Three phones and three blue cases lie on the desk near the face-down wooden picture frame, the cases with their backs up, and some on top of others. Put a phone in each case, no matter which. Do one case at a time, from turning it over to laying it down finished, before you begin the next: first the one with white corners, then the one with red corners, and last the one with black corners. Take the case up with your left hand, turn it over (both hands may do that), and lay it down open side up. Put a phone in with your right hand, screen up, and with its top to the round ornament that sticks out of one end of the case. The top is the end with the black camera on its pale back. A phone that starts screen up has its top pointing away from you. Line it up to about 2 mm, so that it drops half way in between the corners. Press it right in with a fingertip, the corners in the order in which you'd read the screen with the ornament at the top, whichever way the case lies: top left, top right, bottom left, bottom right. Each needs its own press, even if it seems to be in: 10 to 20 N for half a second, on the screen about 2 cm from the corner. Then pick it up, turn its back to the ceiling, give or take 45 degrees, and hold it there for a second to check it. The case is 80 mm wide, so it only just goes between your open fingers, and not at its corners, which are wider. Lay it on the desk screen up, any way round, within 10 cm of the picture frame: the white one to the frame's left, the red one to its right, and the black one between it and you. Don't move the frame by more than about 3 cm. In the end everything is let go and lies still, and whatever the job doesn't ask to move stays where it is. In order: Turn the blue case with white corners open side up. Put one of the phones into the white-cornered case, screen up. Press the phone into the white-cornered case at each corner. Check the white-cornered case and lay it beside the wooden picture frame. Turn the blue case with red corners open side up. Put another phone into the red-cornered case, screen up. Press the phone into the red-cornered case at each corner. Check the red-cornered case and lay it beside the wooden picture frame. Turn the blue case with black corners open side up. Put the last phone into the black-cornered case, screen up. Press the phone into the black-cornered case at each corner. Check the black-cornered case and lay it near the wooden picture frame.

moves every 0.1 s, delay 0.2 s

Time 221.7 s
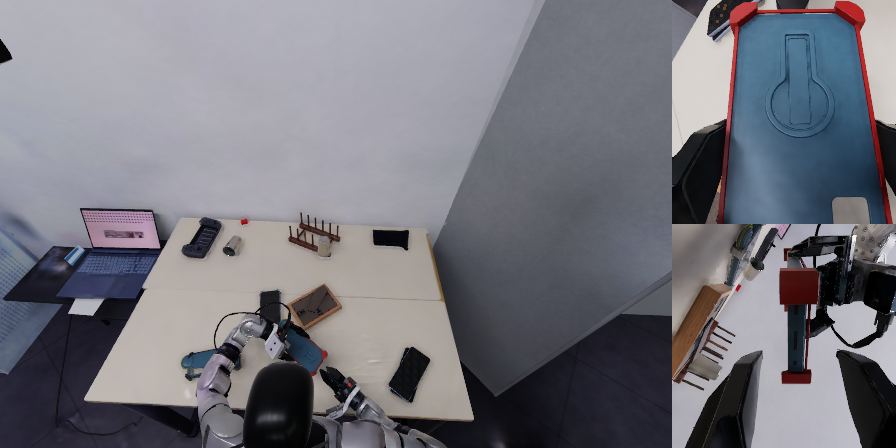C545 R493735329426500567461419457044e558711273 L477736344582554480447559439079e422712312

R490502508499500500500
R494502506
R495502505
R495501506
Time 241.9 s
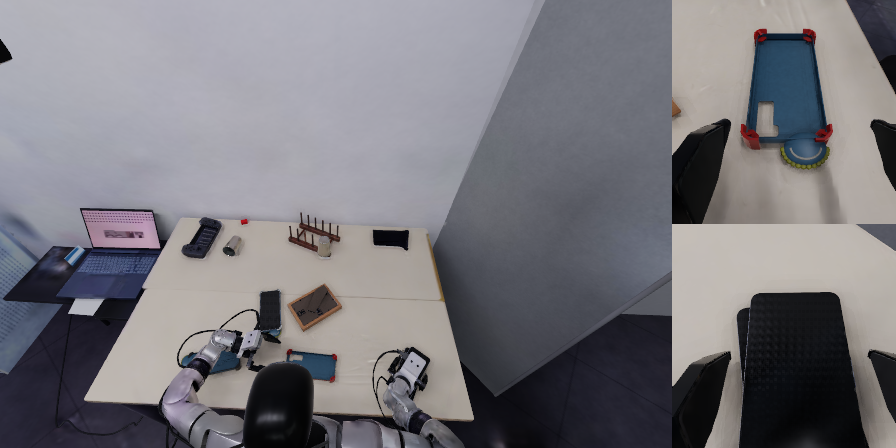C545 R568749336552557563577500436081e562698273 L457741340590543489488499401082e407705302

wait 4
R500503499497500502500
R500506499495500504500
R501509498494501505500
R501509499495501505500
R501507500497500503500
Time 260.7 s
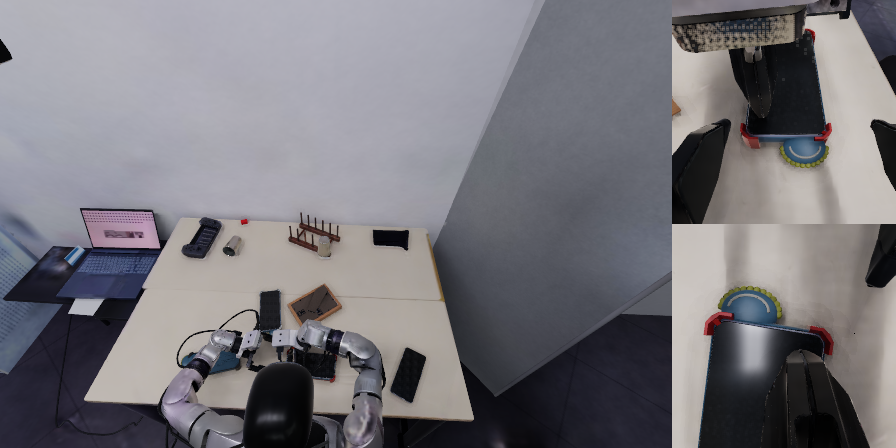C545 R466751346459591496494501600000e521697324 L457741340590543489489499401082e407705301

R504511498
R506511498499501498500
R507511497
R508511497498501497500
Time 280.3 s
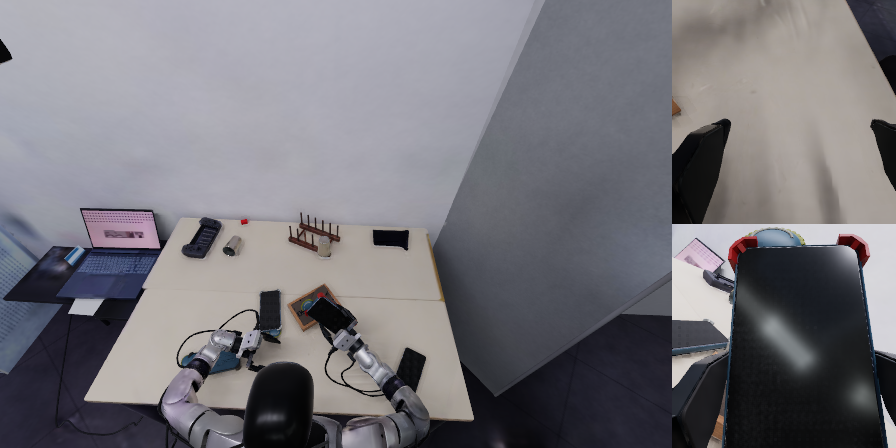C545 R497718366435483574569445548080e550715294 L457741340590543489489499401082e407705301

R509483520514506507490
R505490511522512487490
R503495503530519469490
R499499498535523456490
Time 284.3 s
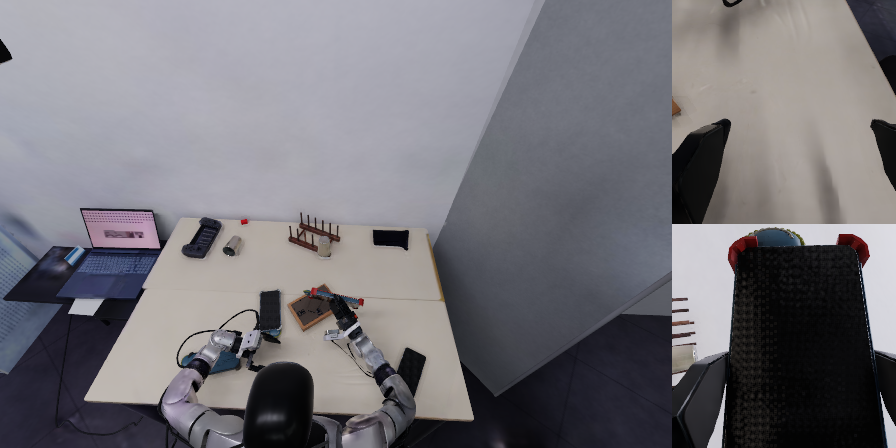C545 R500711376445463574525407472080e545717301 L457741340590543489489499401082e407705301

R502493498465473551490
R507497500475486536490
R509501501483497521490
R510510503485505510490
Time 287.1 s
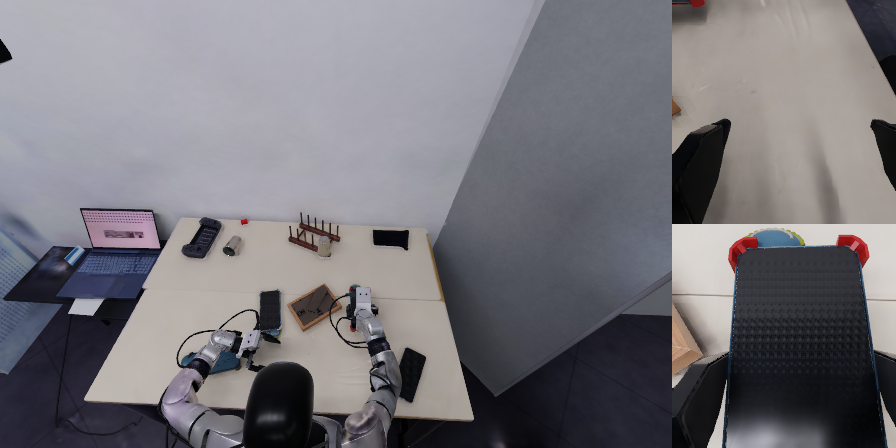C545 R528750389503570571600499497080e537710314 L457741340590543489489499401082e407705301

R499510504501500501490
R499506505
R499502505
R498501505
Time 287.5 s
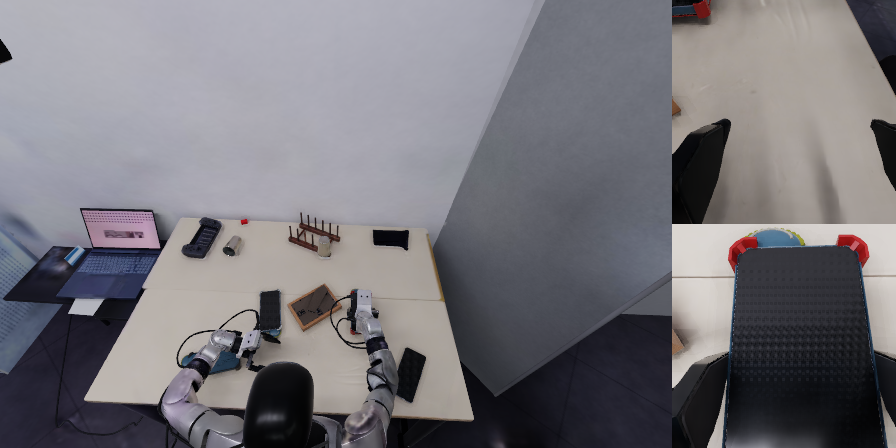C545 R529755388504573568600500495080e535710315 L457741340590543489489499401082e407705301

R498502505
R497504505
R497505504
R498504503
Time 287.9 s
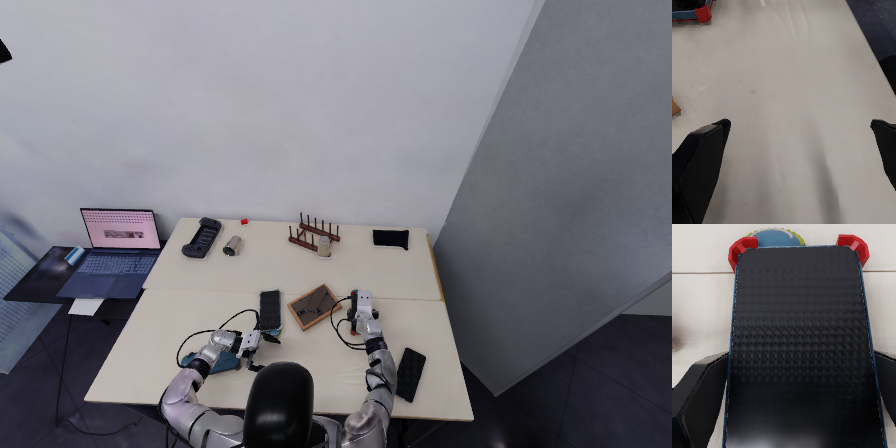C545 R529757389503573568600500495080e534710315 L457741340590543489489499401082e407705301

R498503501
R498503500
R498503500
R498503500
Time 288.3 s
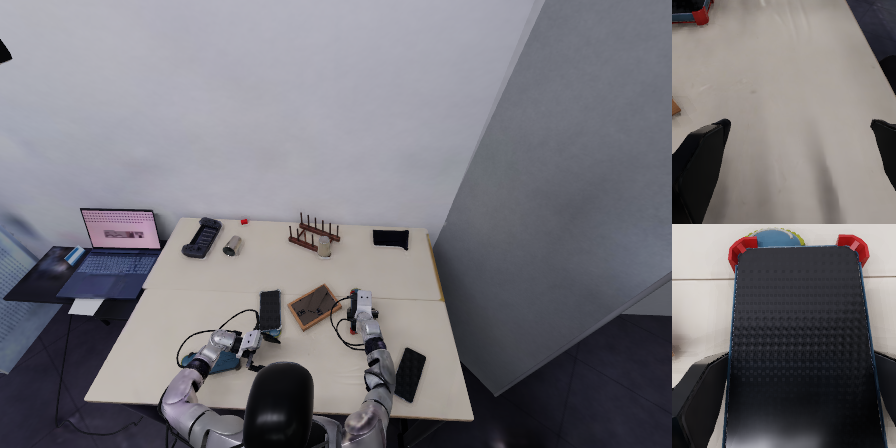C545 R529757390503572570600501495080e533710315 L457741340590543489489499401082e407705301

R498503500
R498502499
R498502499
R498502499
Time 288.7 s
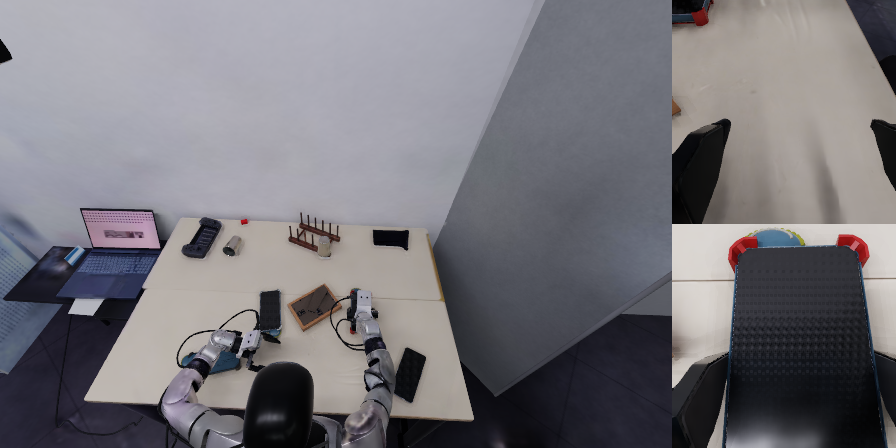C545 R529757390503571570600501495080e533710315 L457741340590543489489499401082e407705301

R499502499
R499502499
R499502498
R499502499
R499501499
R500502499
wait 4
R500501499499500500514
hold
hold
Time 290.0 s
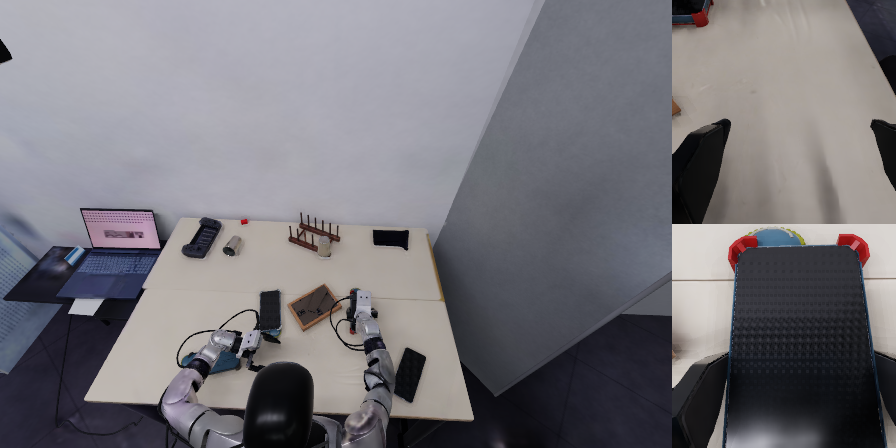C545 R528757390503571570600501495080e533710315 L457741340590543489489499401082e407705301

R501495503
R501495503
R501496503
R501491503
R502487502
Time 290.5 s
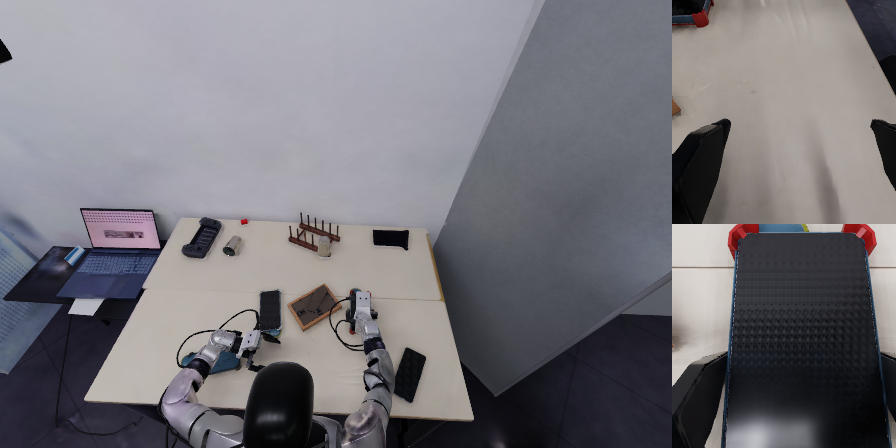C545 R528758389503573569600500496082e533710315 L457741340590543489489499401082e407705301

R500480498501500501500
R500476496502500501500
R498469488506500501500
R497464481510500500500
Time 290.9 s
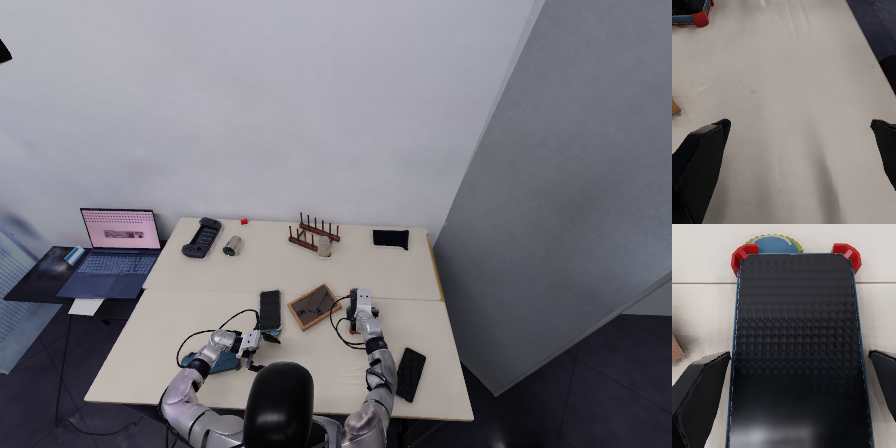C545 R529754389503571570600500496082e535710314 L457741340590543489489499401082e407705301

R495461477513499500500
R494460479514499501500
R496472488510499501500
R498484496505500501500
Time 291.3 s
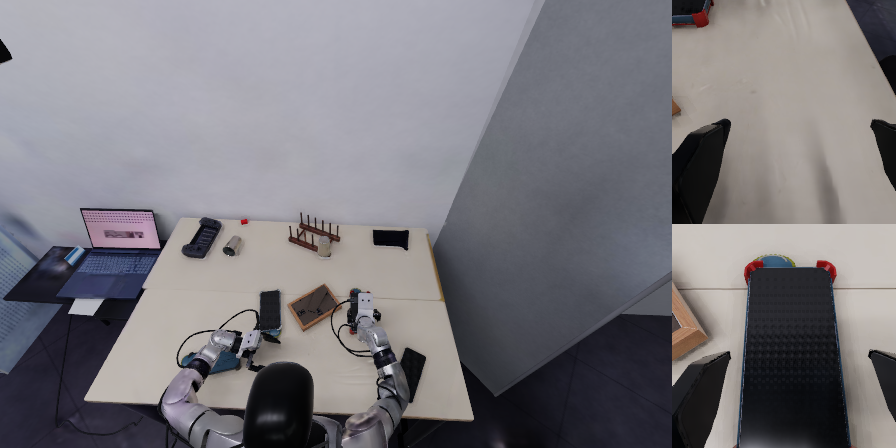C545 R528744382504564577600500495082e542714307 L457741340590543489489499401082e407705301

R501493500
R503497500
R502498500
R502498500
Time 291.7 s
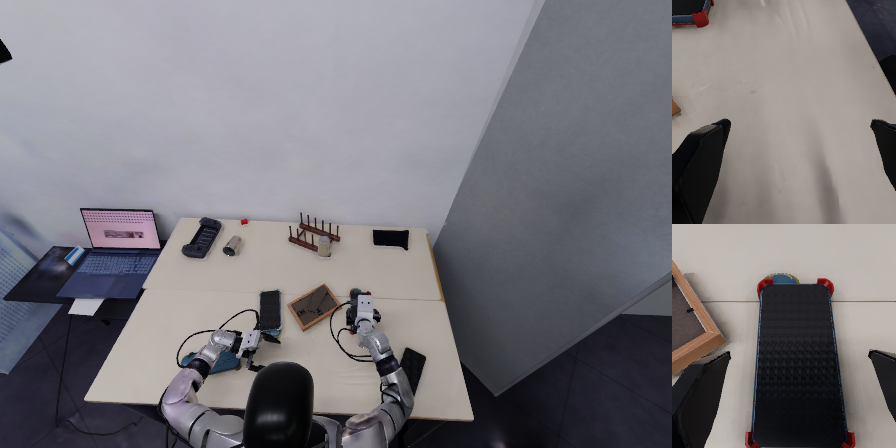C545 R527739380503559581600501496082e544715304 L457741340590543489489499401082e407705301

R502498500
hold
hold
hold
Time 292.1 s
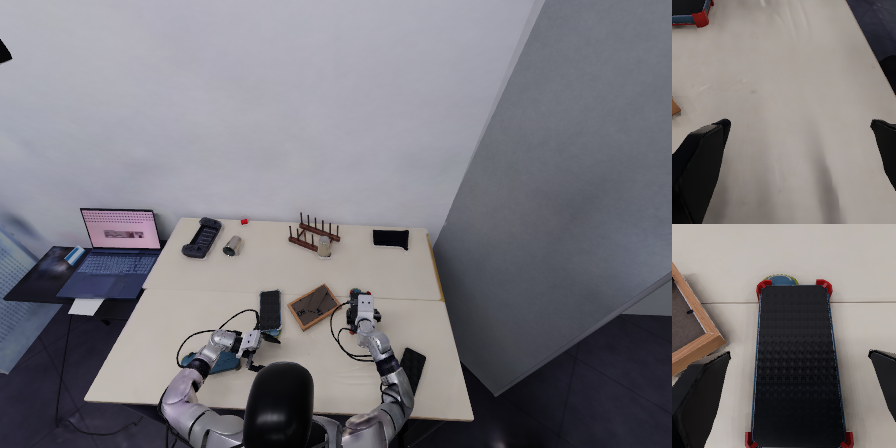C545 R528738380503559581600501496082e545715304 L457741340590543489489499401082e407705301

hold
R498500496503498496462 L489502501500498504500
R496500493505495492463 L477504501499496509500
R494499490508493488477 L466506500499494514500
R493499488509492486494 L461507499498494517500
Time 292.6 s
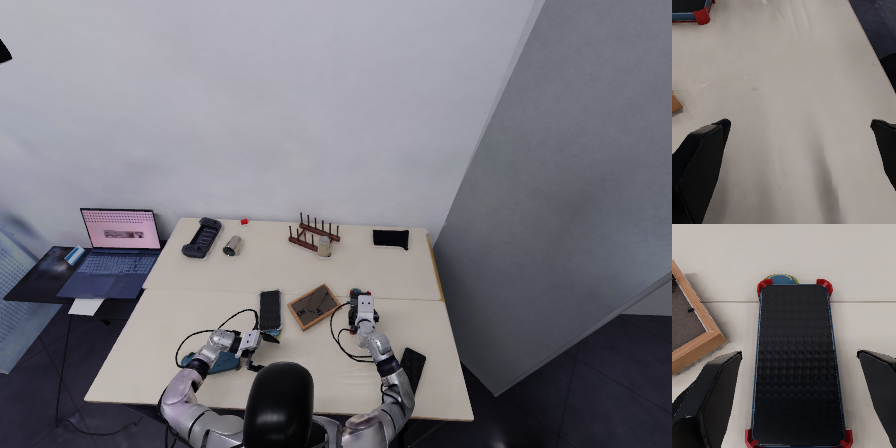C545 R527738379503558581600499497059e545715303 L455741340589545491490499400082e406704301

R493498490508493489500 L470506499499496514500
R493498491508493488500 L469507500498496514500
R493498490509492487500 L464506500499495515500
R494499490508493488500 L466506500499495514500
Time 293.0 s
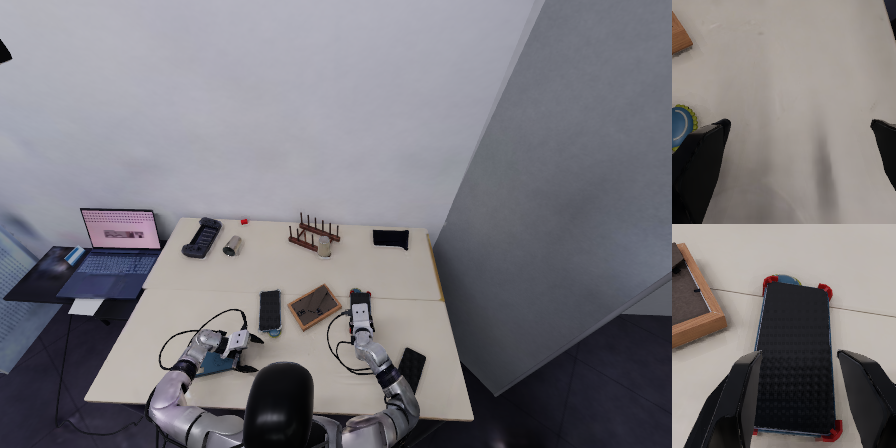C545 R525738375504550586599485505045e547716298 L443742340580560496497496400082e403699298

R492498490508493488500 L464506500499494515500
R492499489509492487500 L461506500498494517500
R494500489508493488500 L464505500498495515500
R493499489508493488500 L463506500498494515500
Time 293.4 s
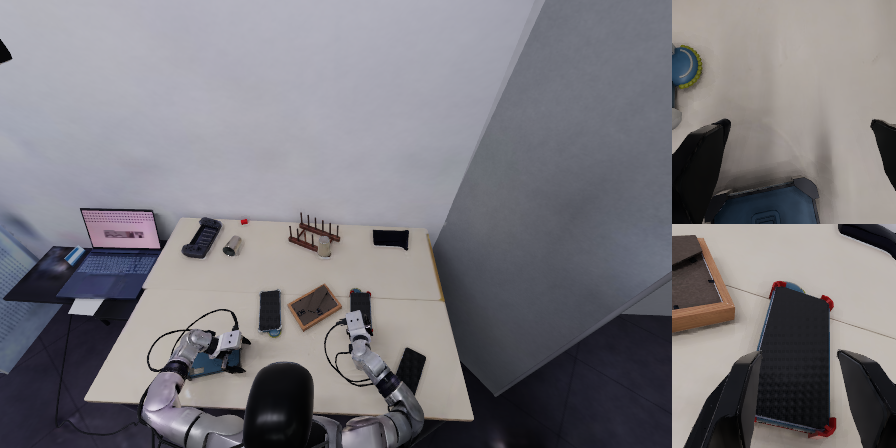C545 R523738372502542591595470511045e549716295 L431744340569572500504496400082e402695296

R491499488509492487500 L459507500499493517500
R493500489508493489500 L463506500499494515500
R493499489508494489500 L466505500499495514500
R494499490507494490500 L468505500499495513500
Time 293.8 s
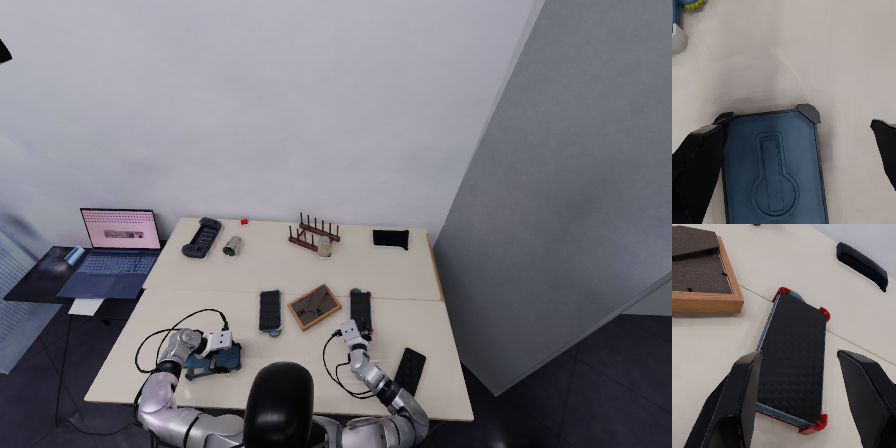C545 R521738368500533594588455516045e551716291 L419746340555583503511496401082e401693295

R495500490506494490500 L469504500499495513500
R495501492505495492500 L473504499499495511500
R496501494504497495500 L480502499499496508500
R497501494504497495500 L483502499499497506500
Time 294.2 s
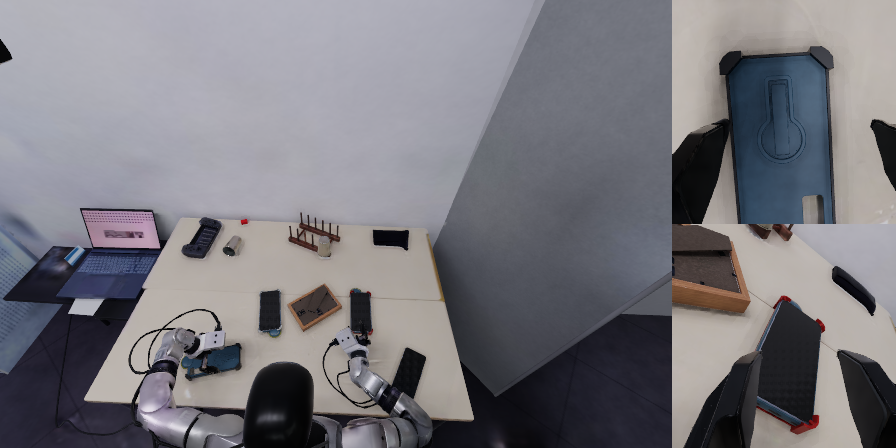C545 R520737365497526597581444518045e553715289 L410747341543590504516497401082e401692295

R497501493503497494500 L484502500499497506500
R497501493503496494500 L485502499499497506500
R496502493503497495500 L487502499499498505500
R497503493503497495500 L487502499499498505500
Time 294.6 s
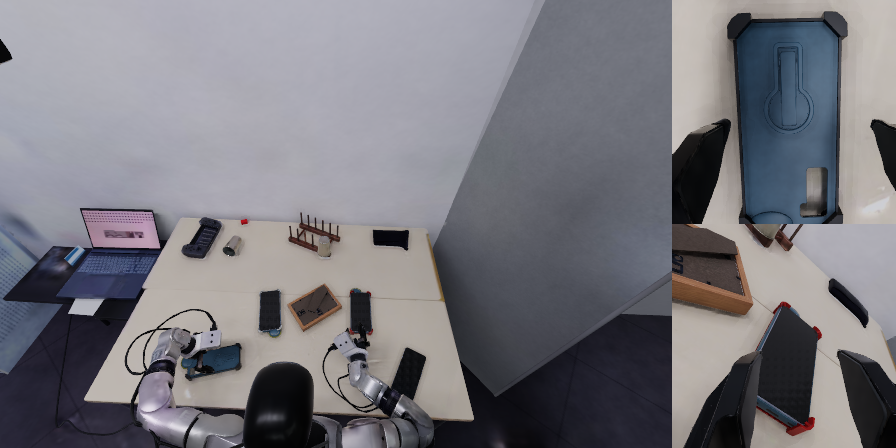C545 R518736364495522597577439518045e553715289 L405747341538592506519498402082e401691295

R496502493503497495500 L486502500500498505500
R496502493503497495500 L489502499500499505500
R498502495502498497500 L492502499499499503500
R499502497 L494501499
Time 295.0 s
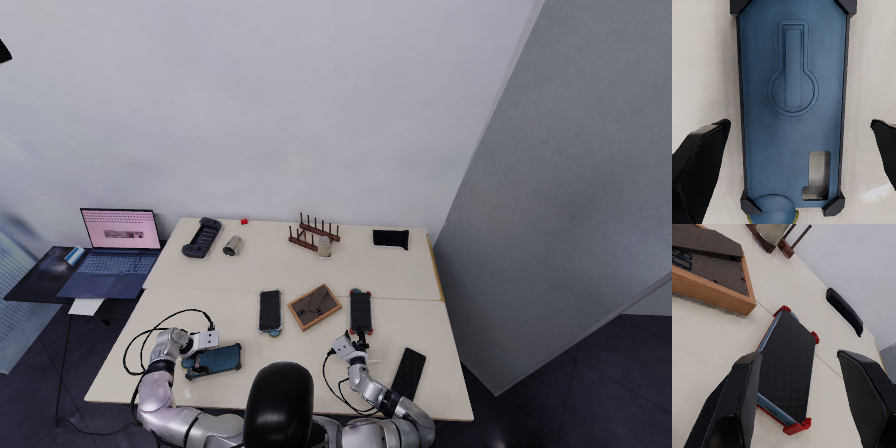C545 R518736362493519598573434518045e554715288 L402748341533594506521499402082e401691296

R500502498 L495500499
R500503498 L496501498
R500503498 L497501499
R500502498 L497501499
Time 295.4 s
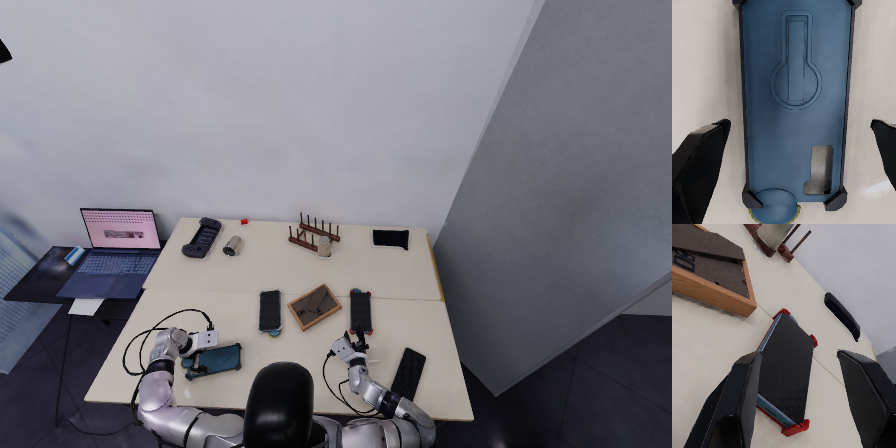C545 R517736362492517598572433518045e554714288 L401748341532594506521499402082e401692296

R500502499 L497501499
hold
hold
hold
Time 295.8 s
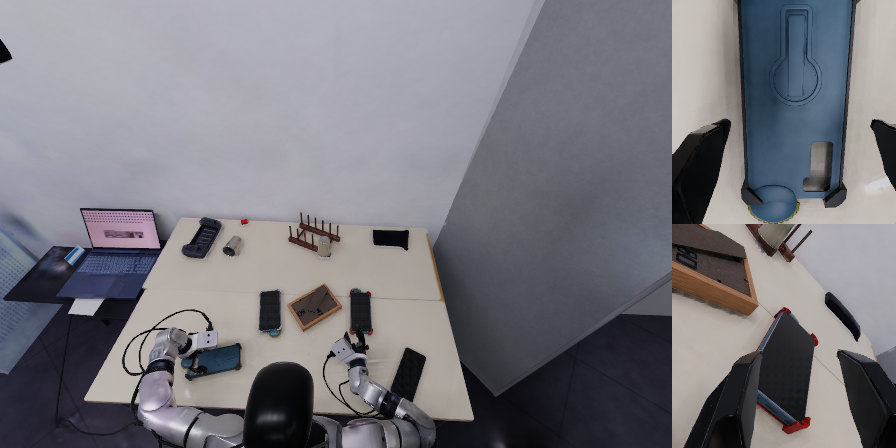C545 R517737361492517598571432518045e554714287 L400748341531595506522499402082e401692296

hold
L499502499504500502500
L499504498508500504500
L499506498510500505500
L501507499510500505500
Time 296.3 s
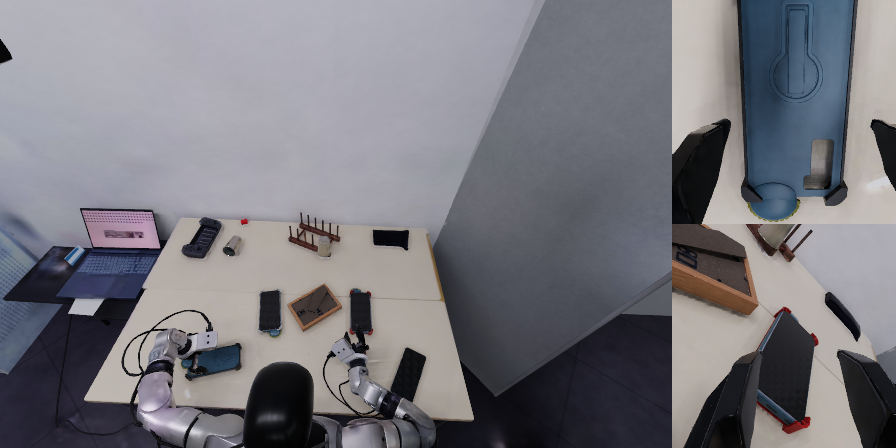C545 R517737361492518598571432518045e554714287 L400749341529595508522501402082e401691295

L501506500509500504500
L501506500507500503500
L500506500505500502500
L498506499503499501500
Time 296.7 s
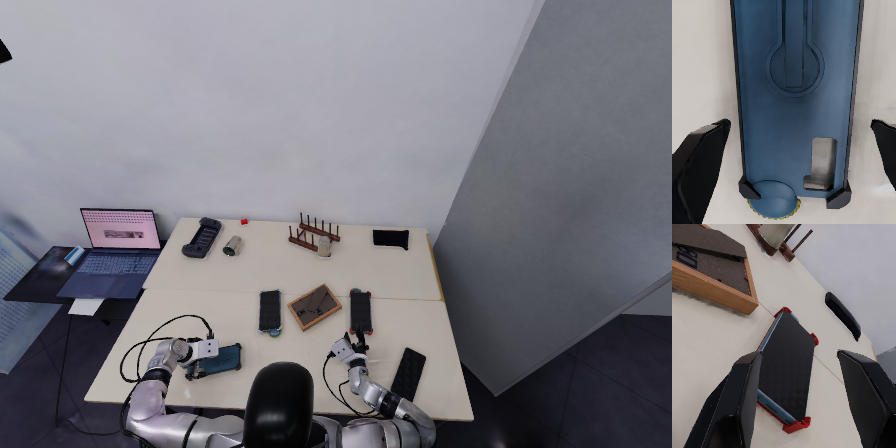C545 R517737361492518598571432518045e554715287 L399751340523596518520513403082e399688290

L497507499
L498507499
L498508500
L498506499
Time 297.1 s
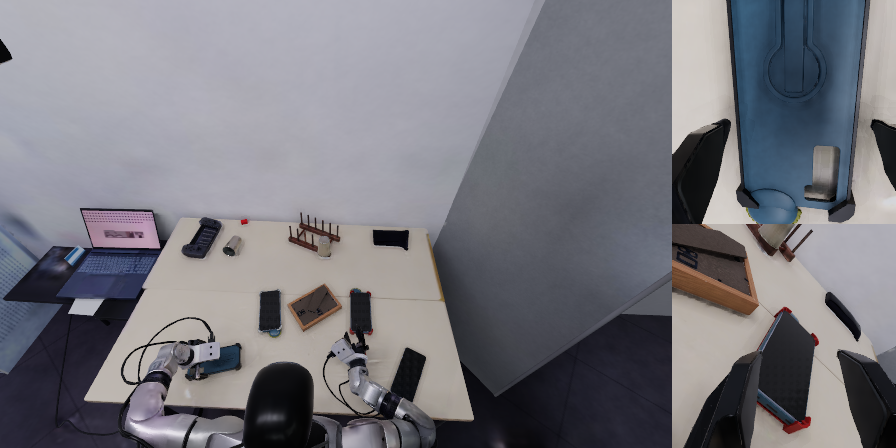C545 R517737361492518598571432518045e554715287 L400753340523595521520517404082e399688289

L498506500
L498506501
L498505502
L497502502
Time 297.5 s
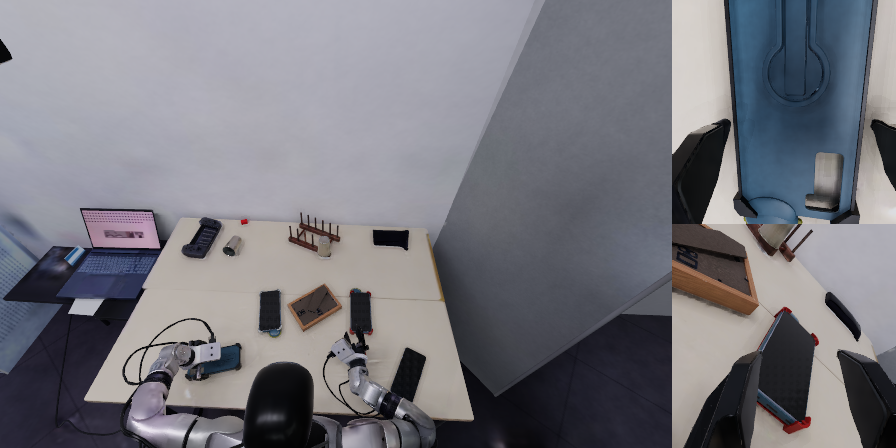C545 R517737361492518598571432518045e554715287 L400755340523595522521517404082e399690290

L497502502496500500500
L498503502493500499500
L497504502491499499500
L495504500491499499500
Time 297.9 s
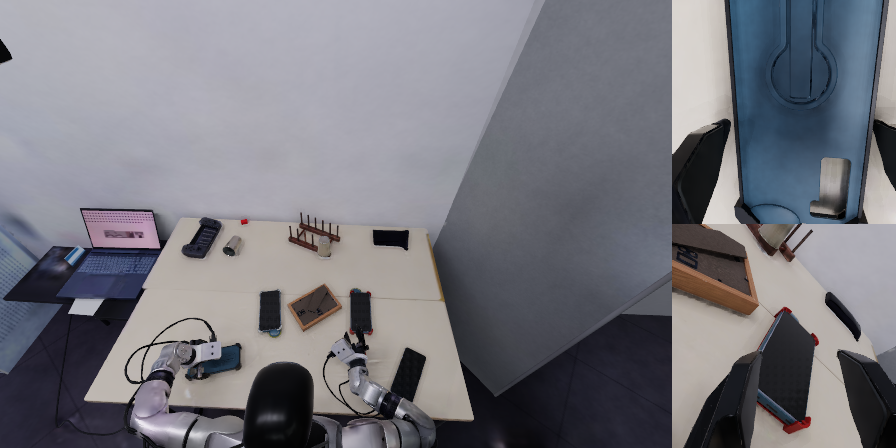C545 R517737361491518598571432518045e554715287 L400756342524595519520514403082e400692292

L495504499490499499500
L495505498490499499500
L495503497494499500500
L495502496497499501500
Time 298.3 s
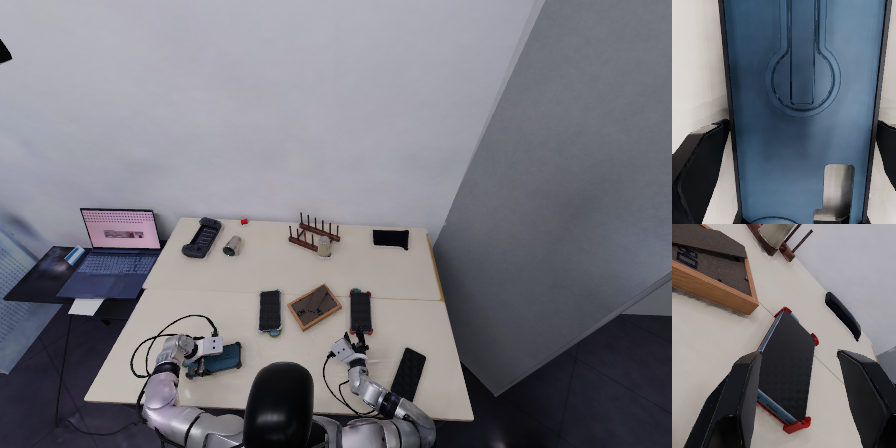C545 R517737361491518598571432518045e554715287 L400758343526596509520503402082e402696297

L497500497
L498501498
L498500498
L498500498
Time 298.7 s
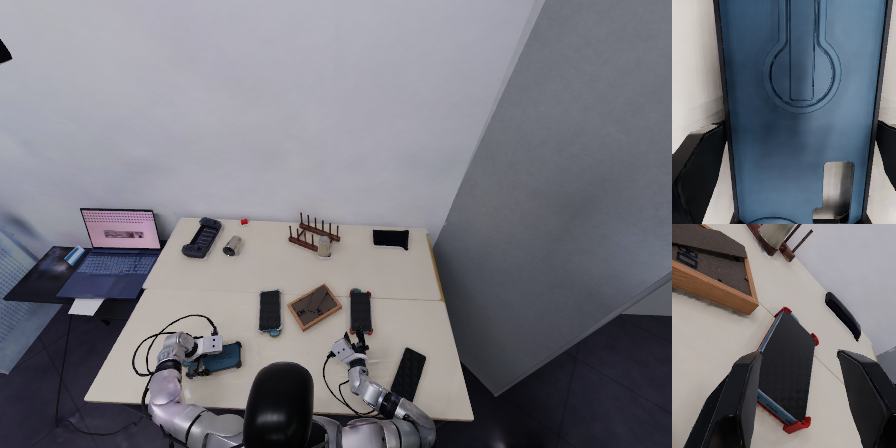C545 R517737361491518598571432518045e554715287 L399758342526596506521500402082e403697299

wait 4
L500500500500500500482
L500500500500500500482
L500500500500500500486
L500500500500500500486
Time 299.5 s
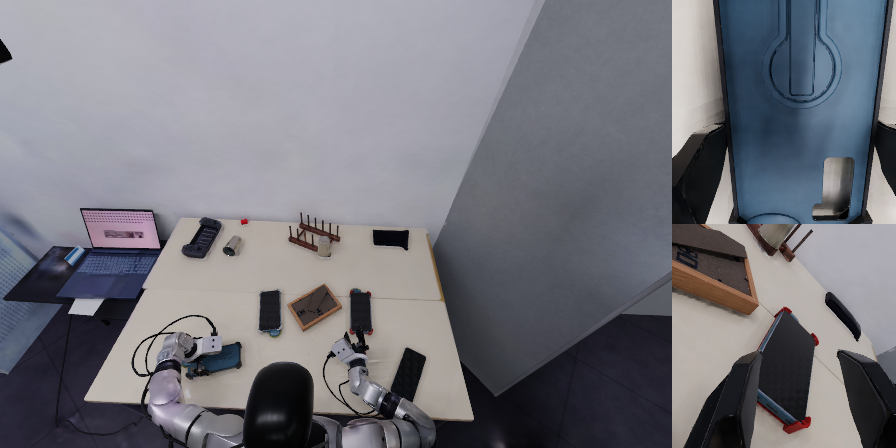C545 R517737361491518598571432518045e554715287 L399758342525597505521500402079e403697299

L500500500500500500486
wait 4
R498500496502498496500 L500496500
R496500493505496492500 L500491500
R494499488508493488500 L502486501
R492498485510491485500 L505482503501502499490
R491498484511490483500 L514482504503505499490
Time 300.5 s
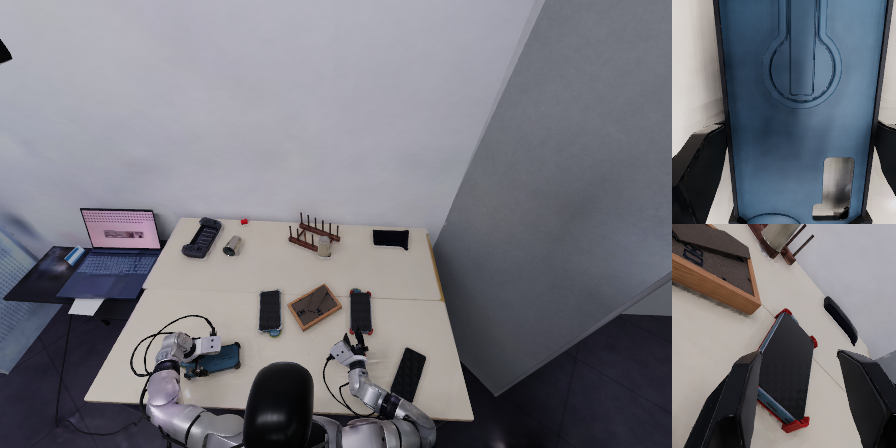C545 R516737360490515598567428518045e554714287 L398757341524597504522499402079e403696298

R490498483511489483500 L522482505504507498490
R490498483511490483500 L535484506506510497490
R491499482510490483500 L542486508508513497490
R494500488507494488500 L532490507506510497490
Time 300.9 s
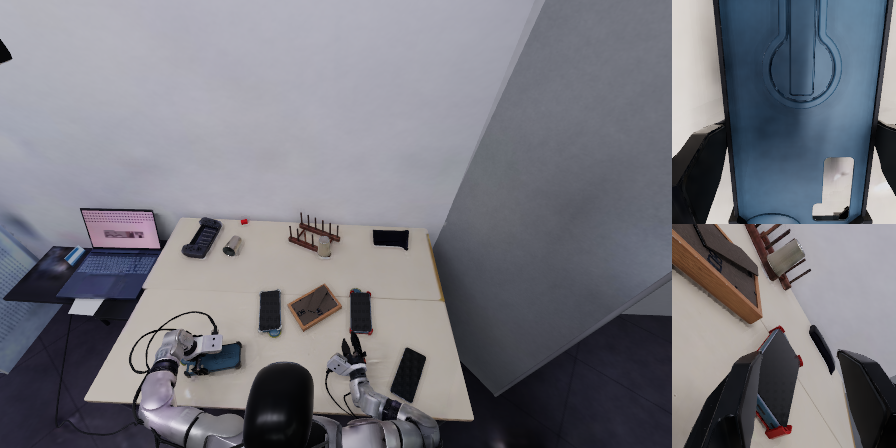C545 R513736354480505598550414515045e555713286 L402752341524597504516500401079e401692296

R495500488507494489500 L533491508507510497490
R493500487508493488500 L535490509508511498490
R495501488506493489500 L532491507507511498490
R495501488507493488500 L532490507508511499490
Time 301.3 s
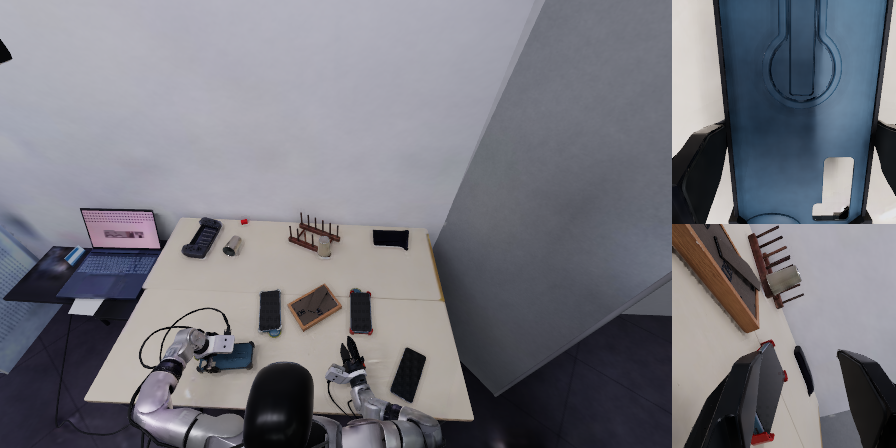C545 R511736350472499596535407510045e556712285 L413749342527596506503506400079e401689294

R494500486508492486500 L535489508510512498490
R495501489507494489500 L530490507508511498490
R495500488508494488500 L531490507509511498490
R493500486509492486500 L537489508510513498490
